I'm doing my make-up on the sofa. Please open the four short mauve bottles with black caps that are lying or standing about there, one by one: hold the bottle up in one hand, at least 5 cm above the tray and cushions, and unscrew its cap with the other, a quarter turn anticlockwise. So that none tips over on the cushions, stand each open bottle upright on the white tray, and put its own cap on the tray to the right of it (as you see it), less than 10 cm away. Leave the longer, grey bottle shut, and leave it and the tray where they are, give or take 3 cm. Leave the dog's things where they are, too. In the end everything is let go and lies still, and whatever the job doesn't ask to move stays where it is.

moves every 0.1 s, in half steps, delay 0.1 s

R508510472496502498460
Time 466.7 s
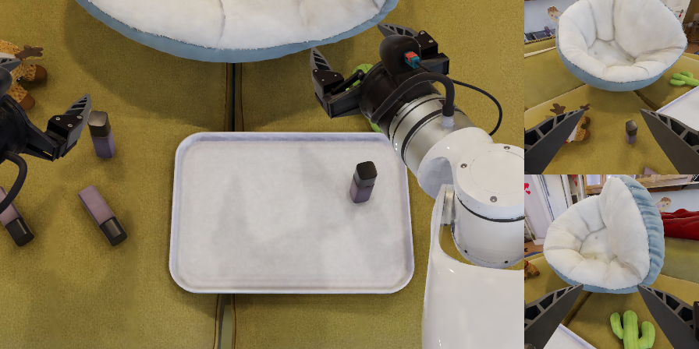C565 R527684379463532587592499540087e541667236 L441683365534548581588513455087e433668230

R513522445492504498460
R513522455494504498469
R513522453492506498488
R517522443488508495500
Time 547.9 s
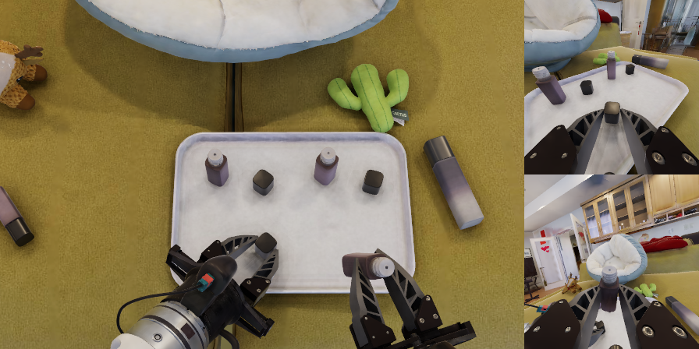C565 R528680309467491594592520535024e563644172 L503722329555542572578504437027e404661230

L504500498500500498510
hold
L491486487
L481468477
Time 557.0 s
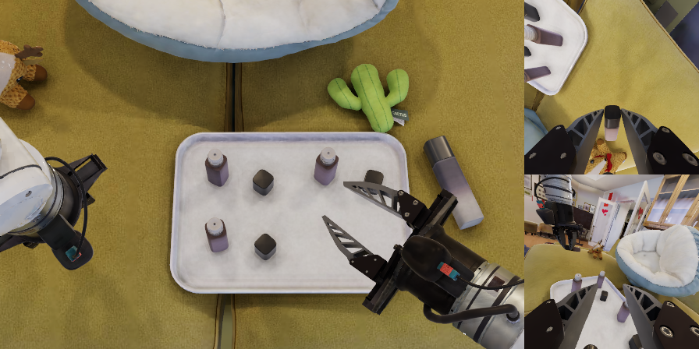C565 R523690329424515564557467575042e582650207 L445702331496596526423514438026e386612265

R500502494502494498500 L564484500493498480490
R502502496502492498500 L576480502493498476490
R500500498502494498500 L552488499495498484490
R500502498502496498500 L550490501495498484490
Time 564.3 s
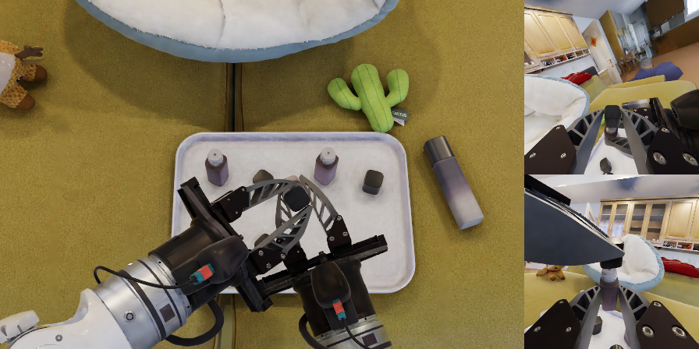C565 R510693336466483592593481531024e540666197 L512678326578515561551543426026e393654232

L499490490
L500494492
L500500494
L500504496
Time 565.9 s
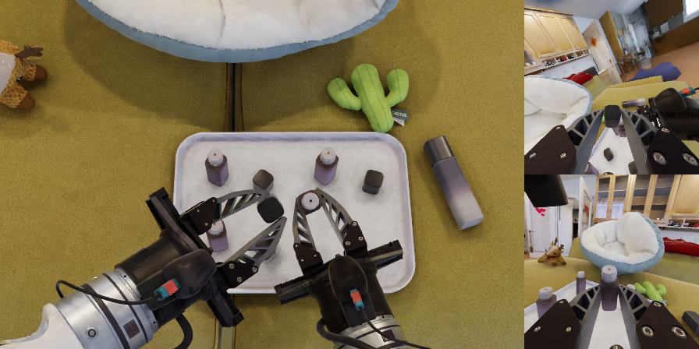C565 R517704336467508594593489534024e544664193 L504675322578515561550543425026e386650227

R522540497466500498490
R520540499466500498490
R512538501476500501490
R508536504488500499490
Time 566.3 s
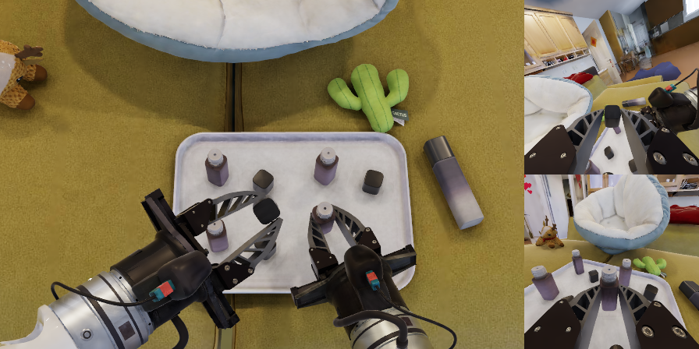C565 R521713335467529590594496535024e547664193 L504675322578515561550543425026e385649227

R502534504494498500490
R500528502
R496514502500498500514
R494506500498500500514
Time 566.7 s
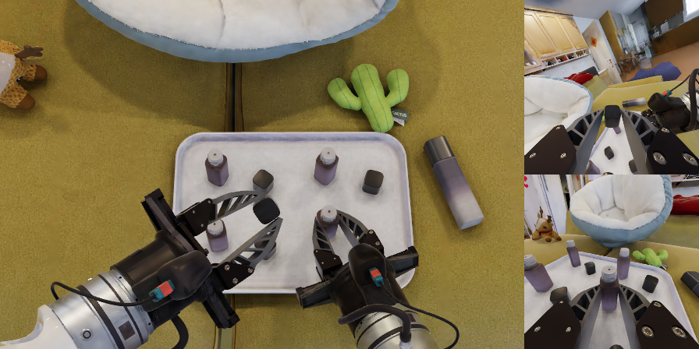C565 R522718336467531589593497535026e547664195 L504675322578515561550543425026e385649227

R494500500500500500511
R494500500
R501490484 L520522503492496498490
R506478470 L540544508486490497490
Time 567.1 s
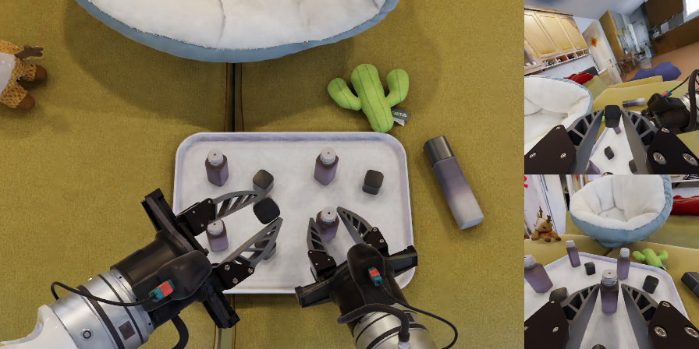C565 R522717336467531589594497535036e547664194 L504675322577515562551543425026e386650227

R510480473 L540542502488492497490
R522472469 L540540502488492497490
R534460462 L542550506484490497490
R543452458 L552556503480488495490
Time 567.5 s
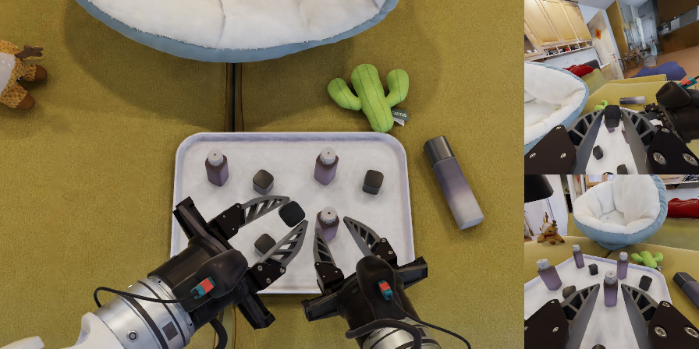C565 R526710329467531589593497535036e549661188 L513684324573520566558534426026e395657228

R528472472 L534538502488492497490e547528493
R535474480 L534534502488494497490
R551468483 L538546508484490497490
R567460484 L550552507482488495490
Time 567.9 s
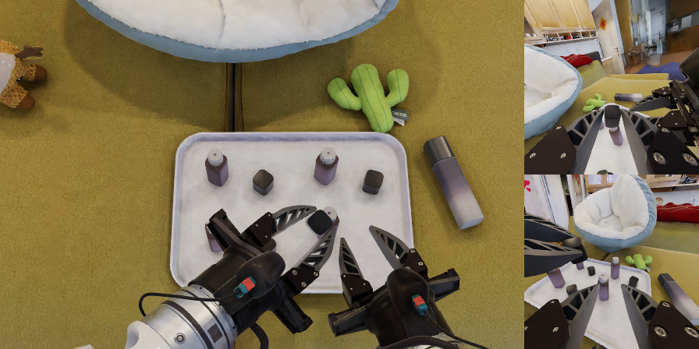C565 R532704324467531589593497536036e552657182 L520691325569524568563526427026e404662228

R545476489 L536538500488492497490
R545478491498500500507 L534538502488492497490
R555472491498498502507 L538548506484488497490
R570464494 L550554505480488497490
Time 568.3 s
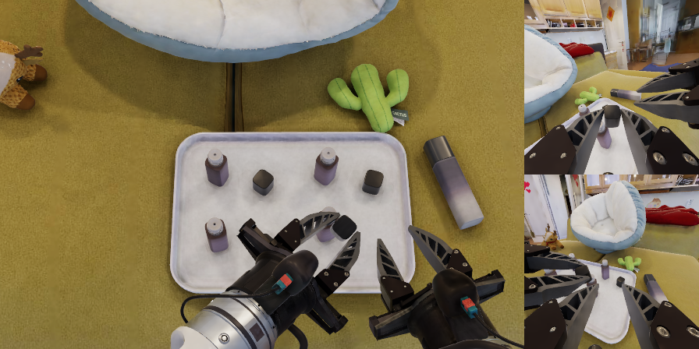C565 R543698322466531589593498536043e557653180 L528701327564530571570516430026e416666228

R550478495e508494498 L536538500486492497490
R544480495e504496498 L534540502488492497490
R548476495 L538554506484488497490
R556472495 L544558505480488497490
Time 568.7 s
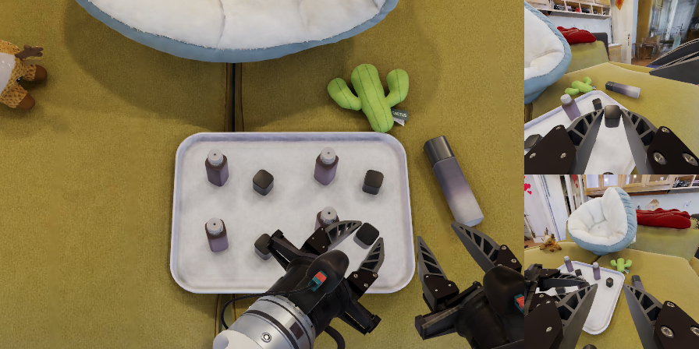C565 R553692321466531589593498536043e560652179 L536710328560536572575507434026e428668228

R534486496 L532556506484490497490
R514498499 L518558505488492497490e550500495
L504548504494496500490e530500496
L500536500
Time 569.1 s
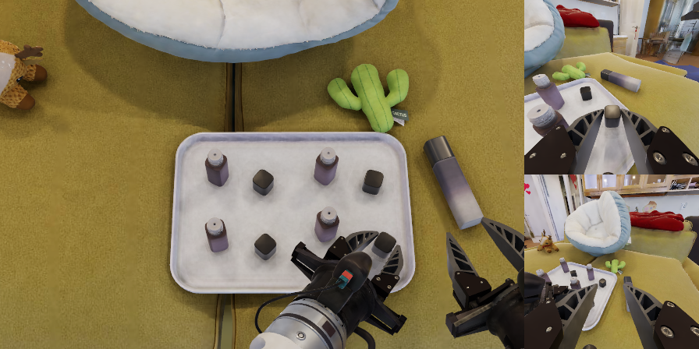C565 R558690321467531589593497536043e562651179 L541719329557541572579500438026e438668228

L498518500500500502514
L500504502500500502512
L500500502500500500509
hold
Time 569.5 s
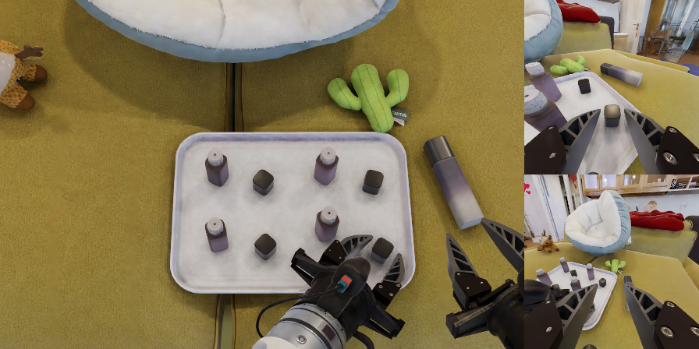C565 R557691321466531589593498536043e562651179 L540722328556541572579500438037e438668227

L492486492
L483474481
L476458469
L472450462
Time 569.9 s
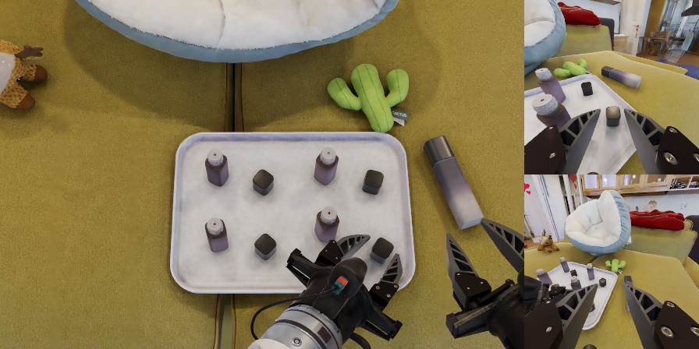C565 R557691321466532589593498536043e562651179 L537717326556541572579500438037e435668225

L478450465
L482448467
L484448469
L487450475
